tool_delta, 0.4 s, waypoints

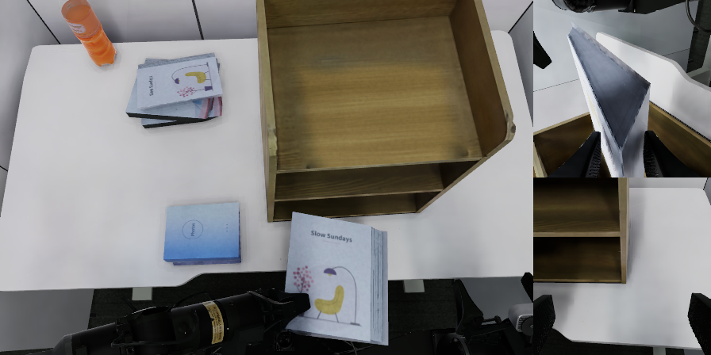R 329 698 66, -9 50 86, 100 2 9, 99. L 29 700 39, 81 55 21, -56 83 -1, 29. Camera 957, -2 95 32, 100 2 0

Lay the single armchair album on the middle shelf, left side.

L424480547501482488471
